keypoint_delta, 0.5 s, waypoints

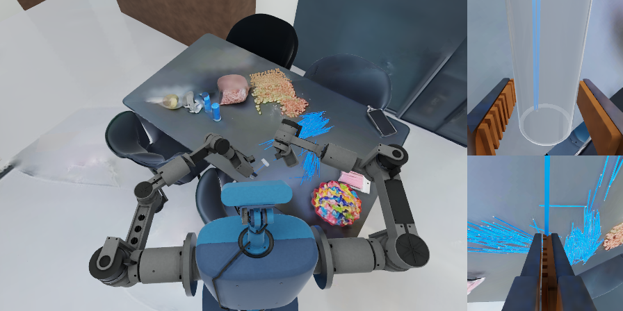R 227 997 602, 29 86 43, -39 -31 87, 0. L 64 1056 539, 59 80 -6, 35 -33 -88, 38. Camera 1114, -2 86 51, 100 2 0

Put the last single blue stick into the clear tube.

R463480476507469551497468544 L505497497494505511504496489
